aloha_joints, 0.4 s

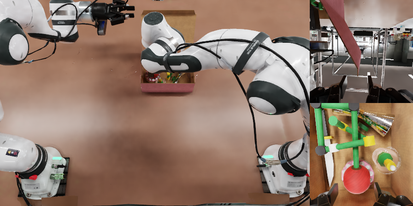R joints 58 42 -8 -87 9 130 140, 438 46 74, -1 3 -100, -100 5 1, 69. L joints -12 37 -1 -99 -97 98 -47, 623 127 268, -2 -100 0, 100 -2 -2, 42. Camera -121 20 1020, 37 1 -93, -1 -100 -1
[-0.209, 0.639, -0.023, -1.730, -1.698, 1.710, -0.812, 0.47, 1.011, 0.729, -0.134, -1.517, 0.160, 2.270, 2.445, 0.78]

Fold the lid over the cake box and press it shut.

[-0.209, 0.642, -0.024, -1.727, -1.702, 1.710, -0.812, 0.47, 0.994, 0.504, -0.163, -1.664, 0.145, 2.178, 2.415, 0.77]
